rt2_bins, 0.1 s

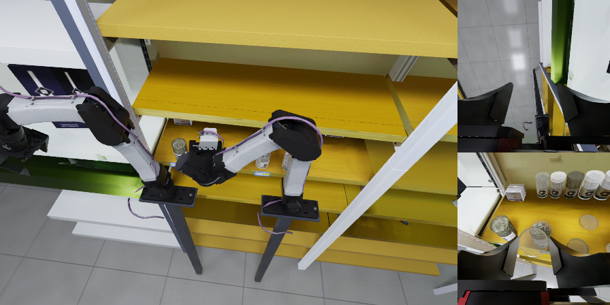R 141 107 129, 96 22 -19, 20 -97 -12, 58. L -33 632 205, 9 48 -87, 100 -7 6, 87. Camera -421 -54 841, 61 8 -79, 12 -99 0

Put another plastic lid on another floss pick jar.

0 128 128 128 128 128 128 118 128 128 128 128 128 128 0
